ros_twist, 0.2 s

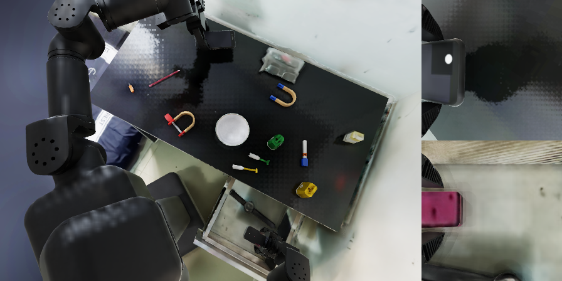R 306 -278 -204, -15 0 -99, 82 55 -13, 57. L 501 527 47, 31 -15 -94, 43 90 0, 78. Camera 228 19 808, 11 19 -98, 87 -49 0

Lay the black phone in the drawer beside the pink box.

right_twist: {linear: {x: 0.016, y: 0.009, z: 0.186}, angular: {x: -0.01, y: 0.00, z: 0.00}}
right_gripper: {position: 0.058}
left_twist: {linear: {x: 0.000, y: 0.000, z: 0.000}, angular: {x: 0.00, y: 0.00, z: 0.00}}
left_gripper: {position: 0.038}
